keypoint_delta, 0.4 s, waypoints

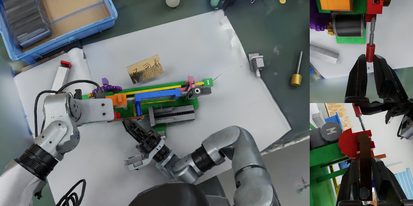R -72 724 81, -72 -21 66, 32 -95 4, 16. L -183 696 84, -3 100 0, 13 1 -99, 10. Camera 824, 0 98 18, 100 0 0

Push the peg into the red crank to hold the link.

R501500500504491501493520499 L511496502481499506483500486
